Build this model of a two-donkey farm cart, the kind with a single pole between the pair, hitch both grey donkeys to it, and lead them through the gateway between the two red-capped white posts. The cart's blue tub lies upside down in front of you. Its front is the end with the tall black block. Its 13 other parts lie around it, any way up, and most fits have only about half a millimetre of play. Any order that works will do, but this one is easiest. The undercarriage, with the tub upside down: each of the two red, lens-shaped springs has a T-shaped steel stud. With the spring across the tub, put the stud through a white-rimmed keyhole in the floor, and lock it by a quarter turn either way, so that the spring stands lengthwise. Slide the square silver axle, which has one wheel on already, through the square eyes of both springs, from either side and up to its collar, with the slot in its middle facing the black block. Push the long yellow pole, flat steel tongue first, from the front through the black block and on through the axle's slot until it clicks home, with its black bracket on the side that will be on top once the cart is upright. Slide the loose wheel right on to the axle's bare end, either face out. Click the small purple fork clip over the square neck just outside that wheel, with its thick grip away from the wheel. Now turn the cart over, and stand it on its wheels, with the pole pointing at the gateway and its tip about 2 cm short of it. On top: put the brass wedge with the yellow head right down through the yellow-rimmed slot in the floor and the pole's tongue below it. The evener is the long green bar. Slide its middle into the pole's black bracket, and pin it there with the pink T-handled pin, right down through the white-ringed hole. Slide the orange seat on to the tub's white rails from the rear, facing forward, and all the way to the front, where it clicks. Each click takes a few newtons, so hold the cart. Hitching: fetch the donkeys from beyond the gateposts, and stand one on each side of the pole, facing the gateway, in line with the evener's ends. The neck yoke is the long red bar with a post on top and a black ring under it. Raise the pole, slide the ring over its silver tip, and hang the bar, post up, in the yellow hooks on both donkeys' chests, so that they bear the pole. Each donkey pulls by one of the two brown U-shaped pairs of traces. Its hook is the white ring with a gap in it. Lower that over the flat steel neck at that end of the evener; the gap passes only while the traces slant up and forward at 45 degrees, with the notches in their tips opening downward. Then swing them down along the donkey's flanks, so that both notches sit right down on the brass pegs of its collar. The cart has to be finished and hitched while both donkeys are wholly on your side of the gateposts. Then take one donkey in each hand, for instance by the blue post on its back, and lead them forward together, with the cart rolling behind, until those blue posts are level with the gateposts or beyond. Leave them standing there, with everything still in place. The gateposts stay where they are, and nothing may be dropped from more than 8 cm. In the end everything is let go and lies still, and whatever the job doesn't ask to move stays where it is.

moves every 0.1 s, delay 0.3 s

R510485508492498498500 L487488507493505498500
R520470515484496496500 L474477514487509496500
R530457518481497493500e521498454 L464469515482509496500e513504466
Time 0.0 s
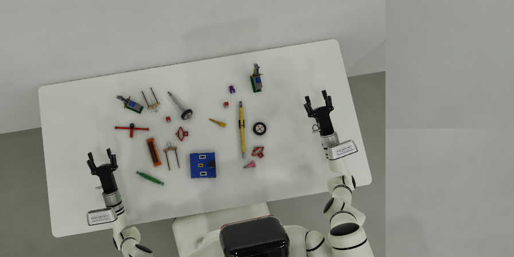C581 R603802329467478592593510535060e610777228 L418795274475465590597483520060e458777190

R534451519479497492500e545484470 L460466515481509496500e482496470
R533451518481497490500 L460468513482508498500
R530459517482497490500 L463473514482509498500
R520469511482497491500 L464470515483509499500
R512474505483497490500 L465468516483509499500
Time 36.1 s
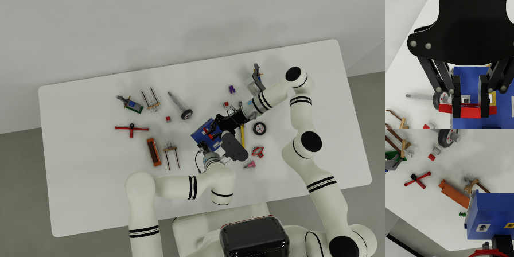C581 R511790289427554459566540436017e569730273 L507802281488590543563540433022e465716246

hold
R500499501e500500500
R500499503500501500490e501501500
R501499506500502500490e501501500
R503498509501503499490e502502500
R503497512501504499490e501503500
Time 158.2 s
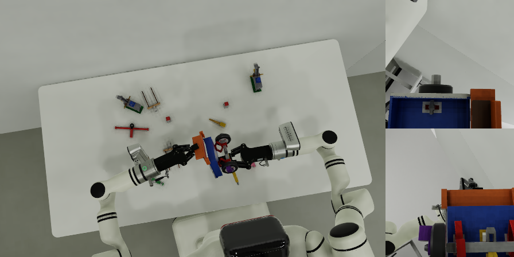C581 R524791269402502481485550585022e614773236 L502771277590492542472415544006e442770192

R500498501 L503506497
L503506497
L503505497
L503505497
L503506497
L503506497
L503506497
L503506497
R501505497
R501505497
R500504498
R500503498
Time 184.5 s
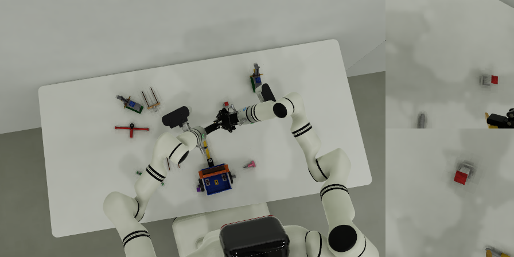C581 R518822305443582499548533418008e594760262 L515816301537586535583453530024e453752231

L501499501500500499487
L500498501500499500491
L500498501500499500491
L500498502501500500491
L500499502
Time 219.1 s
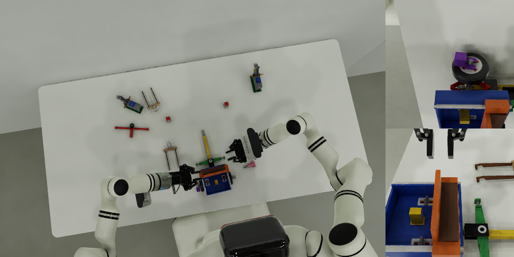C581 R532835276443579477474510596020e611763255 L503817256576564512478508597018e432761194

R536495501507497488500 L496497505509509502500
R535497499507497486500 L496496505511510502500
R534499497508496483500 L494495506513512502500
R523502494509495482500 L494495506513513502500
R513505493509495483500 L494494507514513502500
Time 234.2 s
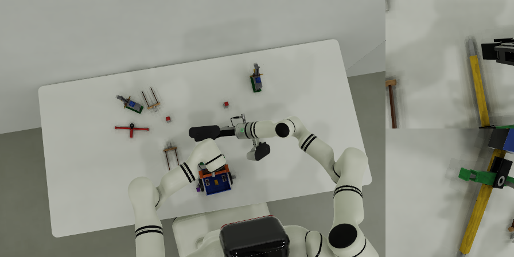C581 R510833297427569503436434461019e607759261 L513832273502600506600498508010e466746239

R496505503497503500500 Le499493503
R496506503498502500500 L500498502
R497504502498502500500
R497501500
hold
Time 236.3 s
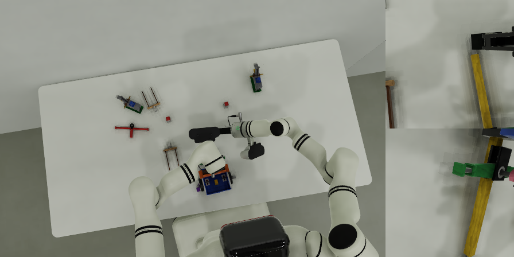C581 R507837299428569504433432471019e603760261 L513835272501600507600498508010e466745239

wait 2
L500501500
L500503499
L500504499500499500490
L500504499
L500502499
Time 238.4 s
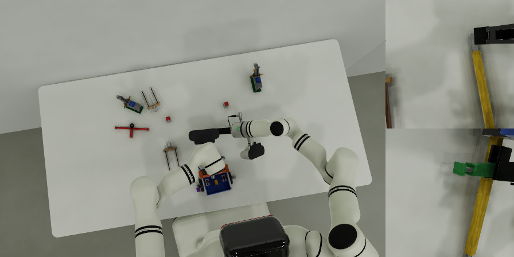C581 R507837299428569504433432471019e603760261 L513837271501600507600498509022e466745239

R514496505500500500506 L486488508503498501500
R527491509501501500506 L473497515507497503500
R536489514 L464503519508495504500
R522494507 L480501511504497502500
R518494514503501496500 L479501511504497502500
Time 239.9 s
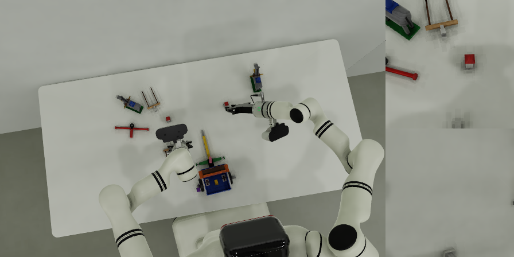C581 R531826321442579520421451462024e613747267 L483830287490594532597503522022e447743233

R513492518505500494500 L479501509505497501500
R518492524506500492500 L474501514507497501500
R522488532508500490500 L464502516508496503500
R513492518505500494500 L478501509504497502500
R513492518504500493500 L479501509504498501500
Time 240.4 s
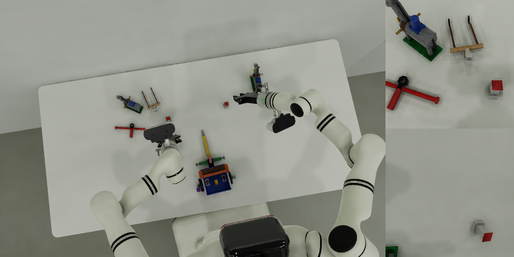C581 R539823332452583528416466458024e612741270 L471831294486590542596502527022e441745228

R518491524505500491500 L473501514507497501500e492510486
R519488529507500491500 L465502515508496503500e492511484
R513492518504500494500 L479503508504497501500
R510494514503500494500 L485502506503498500500
R510494514503500494500 L484500508504498501500
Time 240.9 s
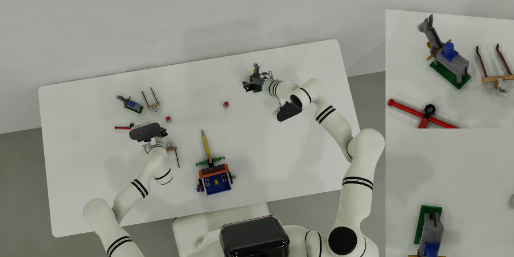C581 R547818345464586537412482456024e608735273 L457831301480584551595502533022e437747223

R509494514503500495500 L482500507504498501500
R508496511502500496500 L487500506503499501500
R506497508502500497500 L487500505503499501500
R505498506501500497500 L490500505
R505498506501500497500 L491500503501499500500
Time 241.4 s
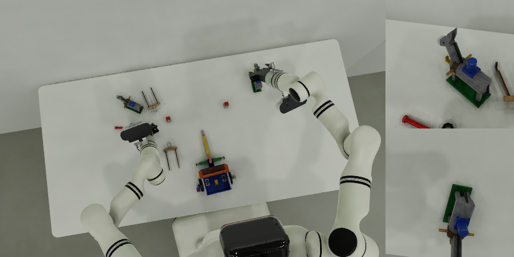C581 R552815352473587542411493456024e605732275 L449832304478580556594501535022e435749220

R504497506 L492500503502498500500
R504498505501500498500 L492500504e501506495
R504498505501500498500 L492500503501499501500
R502499503 L496501501
R501499501
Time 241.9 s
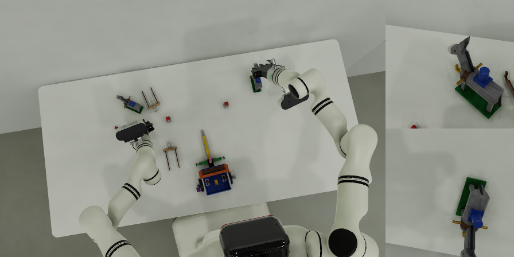C581 R555814356476587544410498456024e603731276 L445832306477578559593500537022e435749218

R500500500
hold
hold
hold
hold
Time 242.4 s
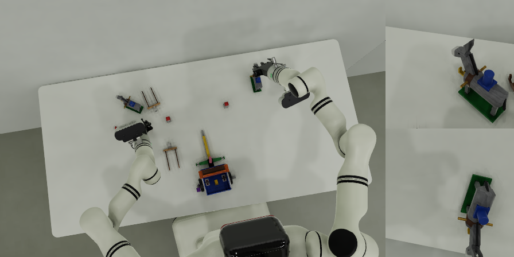C581 R555813357478587545410500456024e602731276 L444832307476577559593501537022e435751218

R503511492 L494495514
R507523485 L489489527
R512525484 L492486529
R511522488 L494489526
R507519491 L494493522
R506518491 L496494520e509499508
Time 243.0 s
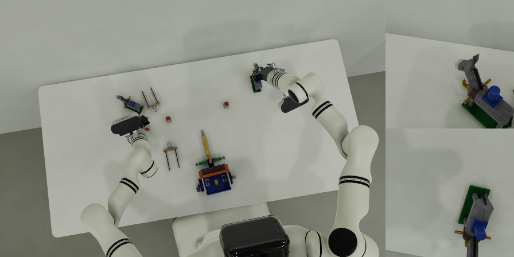C581 R556819353477587544411499455024e605733275 L441831313475577558593501538022e436749221

R504514493501499500500 L499495516e508501506
R503509496 L501499508
R501508499 L501502507
R499507503 L500505506
R498507503 L502505506
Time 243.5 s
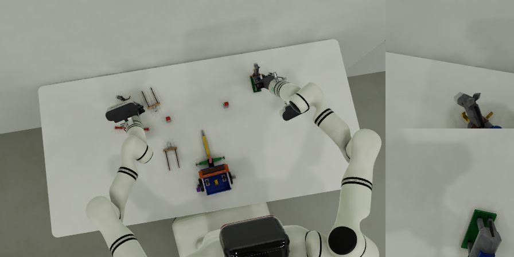C581 R559826349477586545411500455024e609737273 L437828322475577559593501538022e440747226

R497506503 L502505506
R497505503 L502504505
R498505503 L502504504
R498505504 L501504505
R499503502500500500476 L501502504501501500478
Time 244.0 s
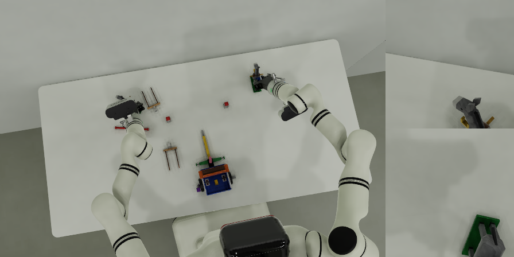C581 R558830350477586545411500455024e607740272 L436830324475577559592501538022e443747228

R500500501500501500476 L503500502501501499477
R500500501500500500487 L502500500500501500488
R500500501500500500488 L500500500500500500488
R501500501500501500488 L500500500500500500488
R500500500500500500488
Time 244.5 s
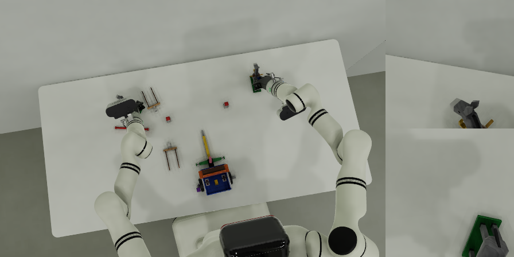C581 R558832351477586545411500455013e604741272 L436831326476577560593500537013e445748229

hold
hold
hold
hold
R501486498 L502485497500501500490
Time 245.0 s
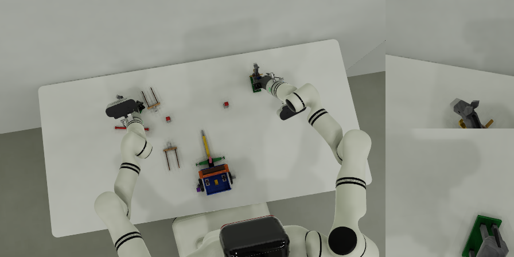C581 R558832351477586545411500455013e605740272 L436831326476577560593500537013e444748229

R501472496 L504470494499503500490
R497475486 L507474487499507500490
R493486474 L510486479498511500490
R491493468500497499490 L513495475497512500490
R494493469501497498490 L512494476499511500490e481499480
R492493468 L515494476499512500490e482501479
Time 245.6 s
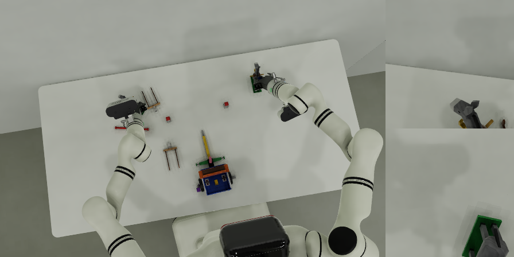C581 R556823346477586545410499456013e610735273 L441823322482578560596500529013e437744225

R491495467500497499490 L515495476499511500490
R489496469 L516494477499511500490
R486497470 L518495476499513500490
R483498470 L518495477500512499490
R480500472501497500490 L522497481500511499490
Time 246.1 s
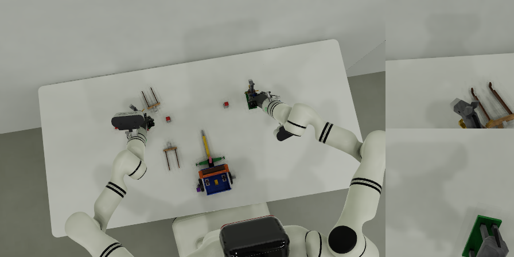C581 R551820330477587544411500454013e616733271 L451821310496579561600501506013e428742216

R478501474 L528500483500511500490
R477502474 L533500485501511500490e501511493
R484501483e488502504 L521500491501507500490e502511494
R484501484e486501504 L521502490500506499490
R481500481 L527501488501508499490
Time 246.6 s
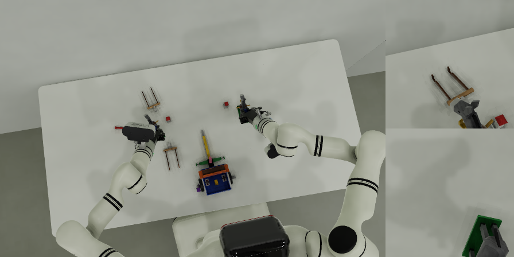C581 R542820315476586544412500453013e613736271 L464819299509580559599500484013e424740211

R474501474500497500490 L536501485501510499490
R483501483 L523501491501507499490
R484500484 L522501492501507499490
R481501480 L528501489501509500490
R473501473 L537501485502511499490e508516496
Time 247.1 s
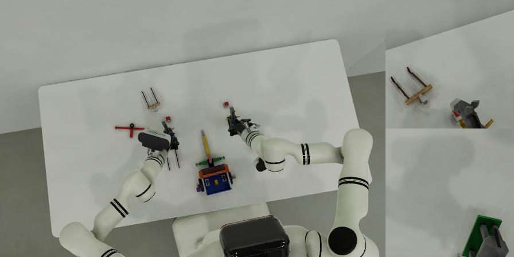C581 R533821305475586544413500451013e605739273 L477820293518579558596500471013e425745209

R483501484 L523499492502507499490e506514495
R486503487 L519503492501504499490
R489506488 L519505493501505499490
R486506486 L523505491501506499490
R490505491 L516503494501505499490
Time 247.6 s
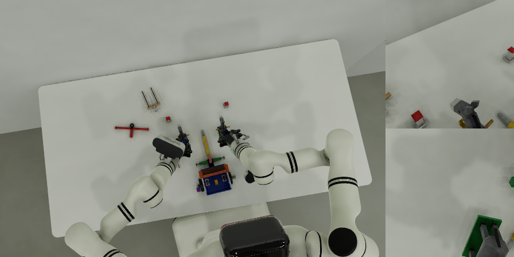C581 R525822296475586544413500451013e596743273 L489821288526578557591500458013e427749208

R493503494500499500490 L512502496501504499490
R497505497 L506505499
R499507500 L502508500
R500508500 L501508500
R500507500 L501506500
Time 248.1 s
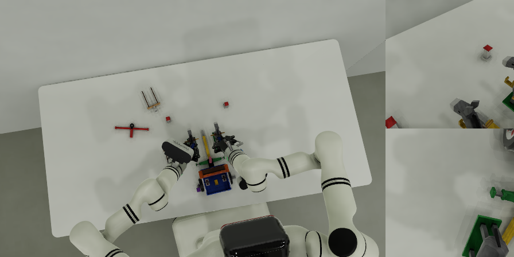C581 R520824291475586544413500451013e591746271 L497824285532577555587500450013e429752208

R500507499 L501506500e504508495
R500507499 L501506501e505509495
R500506500e498499500 L501506501
R499503500e498498501 L502503501
R499500501
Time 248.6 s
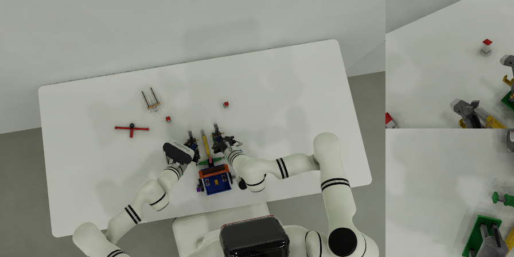C581 R520828291475586544413500450013e590748271 L497828285532577555586500450013e431754206

hold
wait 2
R500502500 L500502501
R500505500501499499490 L500505501501499500490
R500506499 L501506500
R500505499 L502505499
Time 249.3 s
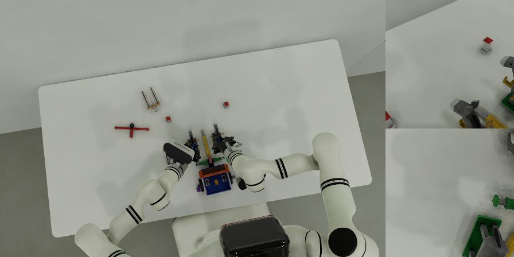C581 R520829291475586544413500450013e590748271 L498829285532577556587500450013e432756206

R500505499499499500490 L501503500
R501505499 L500502500
R502504500
R502502501
hold
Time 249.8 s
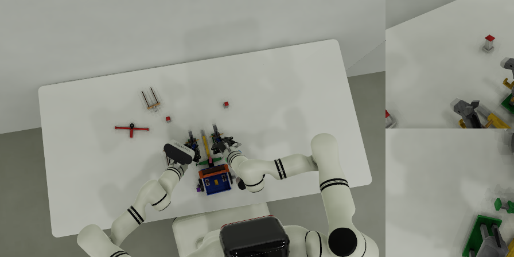C581 R520831291475587543414501449013e590749270 L498831285532576556587500451013e433758205

R502501500
R502501500
R502501500
hold
hold
R501501499500500500514 L500500500500499500514
R501501499500500500514 L500500500500499500513
R500500500500500500512 L501499500500499500512
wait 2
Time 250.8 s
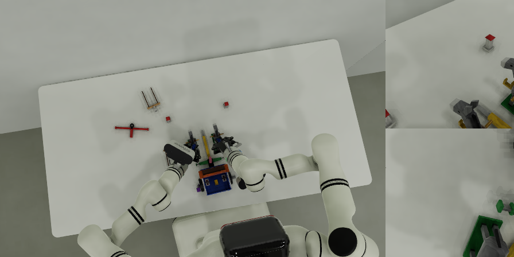C581 R520832291475587543414501449018e590749270 L498831285531576557587500451019e433758204

hold
hold
R502491496 L496492494
R504482492 L493485489
R505480490 L489484488
R505482491 L490486488
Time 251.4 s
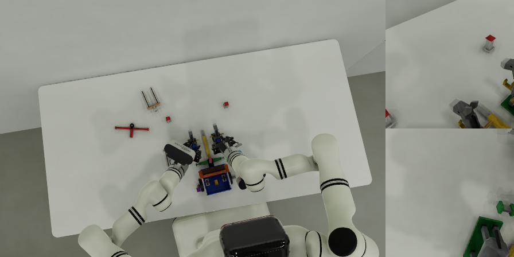C581 R520831291475587543414501449025e590749270 L498830285531576557588500452026e433758204

R503490495 L488497487495493501495
R501497499 L486508485491487501495
L488512483491485501500
L489511483491484500500e516520490
L489512484491484500500e518521490
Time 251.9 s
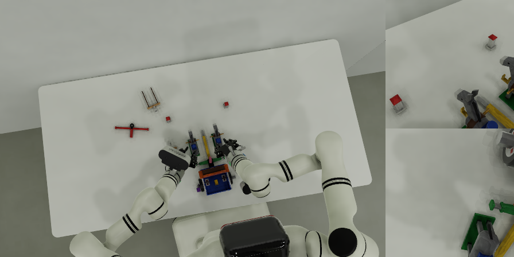C581 R522824287475587543414501449025e591746272 L493825278527579555591499458023e430757200

L490513483492484501500
L490511483493483501500
L490511483493483501500
L494507490496491501500
L495505492497492501500
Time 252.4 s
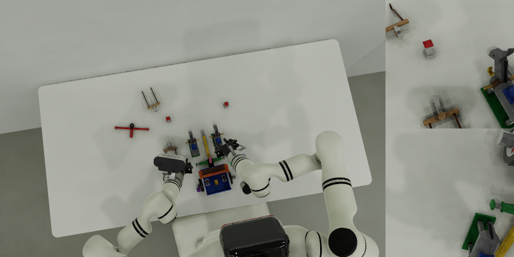C581 R522824287475587543414501449025e591746272 L487831270510587548599495487021e437765197

L492507491496489501500
L493507490496490501500
L496504494498494501500
L497504495499495501500e509506496
L497504494498495501500
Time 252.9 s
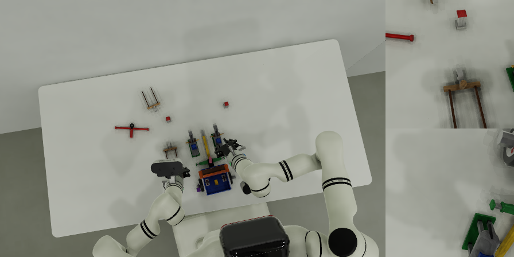C581 R522824287475587543414501449025e591746272 L483835264499591542600497508021e443769196

L496505493498494501500
L496504496499494501500
L496504494498495501500
L497504494498495501500
L497503496499496501500
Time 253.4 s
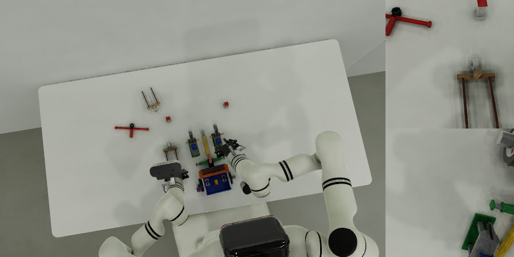C581 R522824287475587543414501449025e591746272 L480837262494592539598499519021e447772195

L500501498
Le497498503
Le496497503
hold
hold
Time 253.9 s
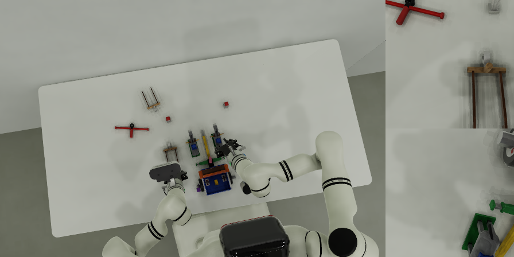C581 R522824287475587543414501449025e591746272 L479838260490592537597500525021e449773194

hold
L497499515
L493498529
L495497526
L496497524
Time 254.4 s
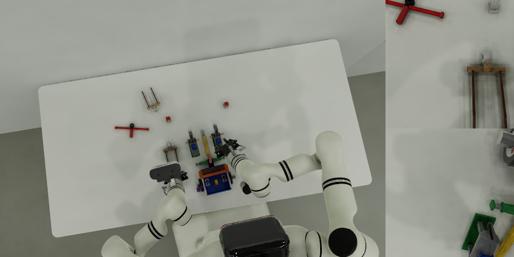C581 R522824287475587543414501449025e591746272 L479838261490592537597500525021e448772196

L494497527
L495496526
L497500520
L497503517
L498503515
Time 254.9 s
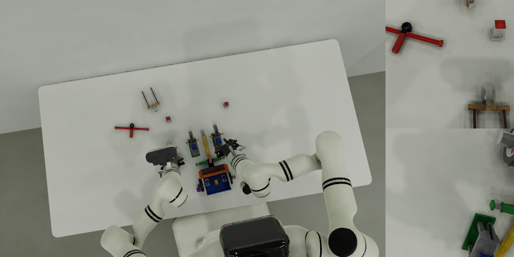C581 R522824287475587543414501449025e591746272 L476837274490592537597500525021e448769205

L499501511
L500503507
L500505504
L500506503e497496504
L500506503e496496504
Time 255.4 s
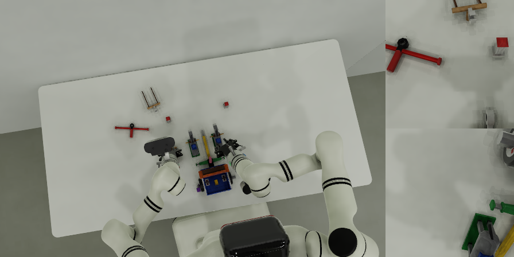C581 R522824287475587543414501449025e591746272 L474839281490592537597500525021e449768209

L498503503
L499503502
L500505502
L500503501500501500479
L501500500500501500479
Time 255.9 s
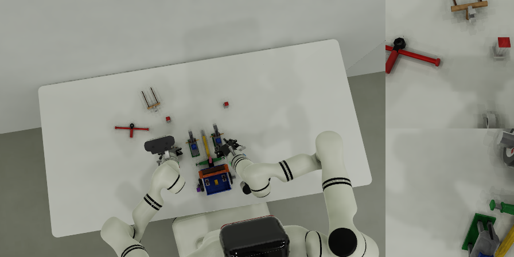C581 R522824287475587543414501449025e591746272 L474841283490592537597500525021e448767211

L500500500500500500490
L500500500500500500493
L500500500500500500493
L500500500500500500493
hold
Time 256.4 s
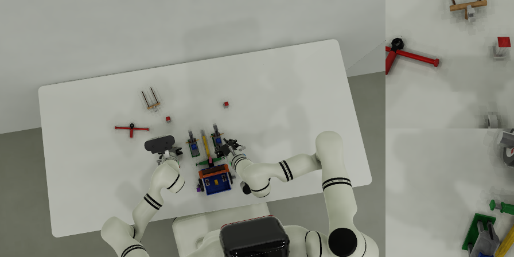C581 R522824287475587543414501449025e592746272 L474842283491592537597500524008e448766211

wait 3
R499496504497506504500 L500486499499503501493
R498493508493512507500 L500472498499505502493
R499492511492515508500 L499475500499511505493
R499492511492515508500 L499487497498516507493
R499492511492515508500 L499494496498518507493
R499492512492515508500 L499495497498518507493
R499492511491515507500 L500496497498518507493
R499492511491515507500 L501495497499518507493e496495502
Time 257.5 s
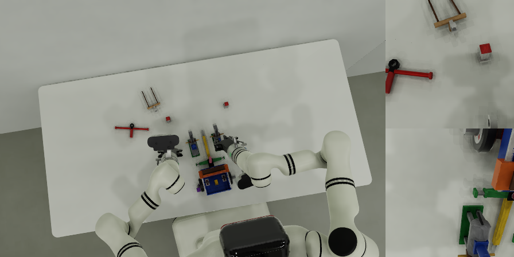C581 R521820291473588538406484469025e595746272 L474834281491593536600508505008e445762214

R498492511491515507500 L500495497499518507493e497496502
R499492511491515507500 L500496495498518507493
R499493511491515507500 L499496495497517508493
R499494511491515506500 L500496497498517507493
R499498511491515506500e499496502 L501495497498518507493
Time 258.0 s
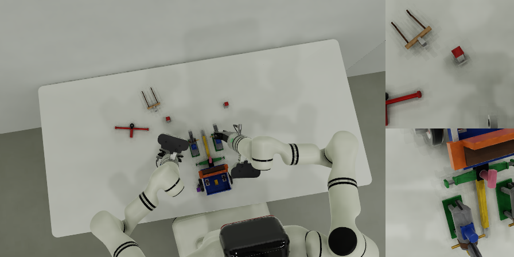C581 R520816296471590531405470499025e597745272 L475832279492593536594520471008e441759216

R498501511491515506500e499497501 L500495496498518507493
R498504512491515505500 L500495497498518507493
R497505511491515505500 L500496497498518507493
R496505509491515505500 L501495497499519507493e497495502
R497505509490515505500 L501495497499519507493e498495502
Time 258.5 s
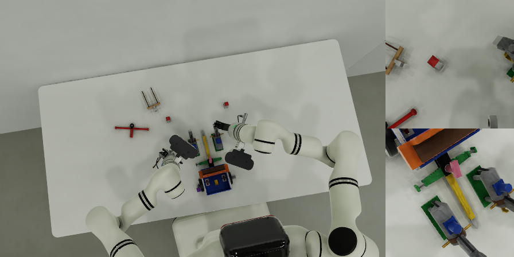C581 R520815302468592524412462530025e598745272 L475830277491593535576529442008e439754219

R497506510490515505500 L500496496498517507493
R497506510490515505500 L500496496498518507493
R496505509490515504500 L501496497498518506493
R496505509490515504500 L501496497498518506493
R495505509490515504500 L504496498498518507493
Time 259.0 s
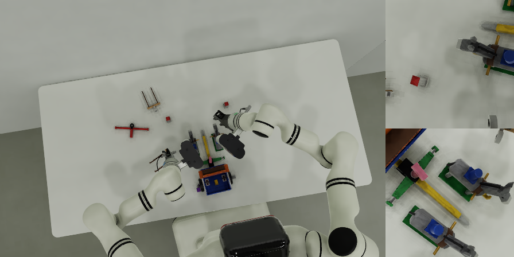C581 R519818307466593517428463559025e595746272 L476828275491593534547534419008e437750221

R496506510490515503500 L506497498498518507493
R497503506494509502500 L508497499499518507493e505497507
R497500501498503501500 L509498499499518506493e506499507
R498499499 L512500498498519506493
L512499498498519506493
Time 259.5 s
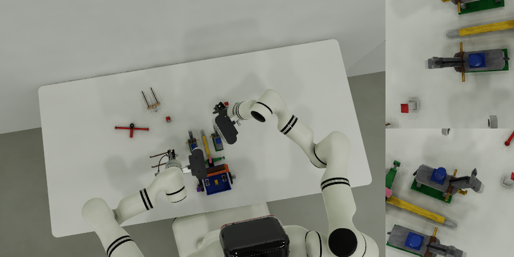C581 R518821312465593510448471580025e590746272 L478826273491594534514535407008e437745225

L513499499498518506493
L513499500498518507493
L513499500498519507493
L512499499498519506493
L512499499498518506493e509499507
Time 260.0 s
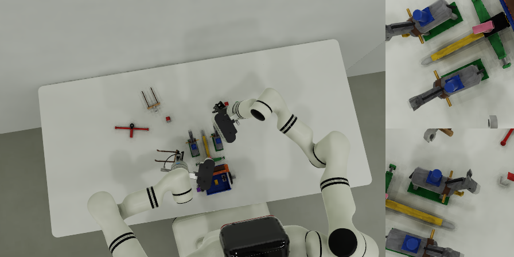C581 R518821312464593510449472581025e589746272 L483826272491594533478530407008e441742229

L512499499498518506493e510500507
L513500498498518506493
L512500498498518506493
L513499499498519506493
L512499499498519506493
